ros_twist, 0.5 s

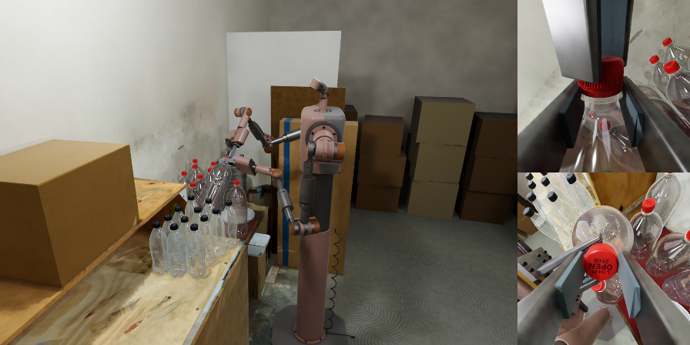R 491 45 479, 26 65 -72, 74 -61 -28, 30. L 496 65 456, 95 -28 9, -14 -71 -69, 27. Camera 79 1767 1026, 13 -93 -34, -99 -14 0

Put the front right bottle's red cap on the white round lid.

right_twist: {linear: {x: 0.000, y: -0.002, z: 0.001}, angular: {x: -0.54, y: -1.31, z: 1.47}}
right_gripper: {position: 0.000}
left_twist: {linear: {x: 0.000, y: -0.002, z: 0.000}, angular: {x: 0.00, y: 0.00, z: 0.00}}
left_gripper: {position: 0.022}
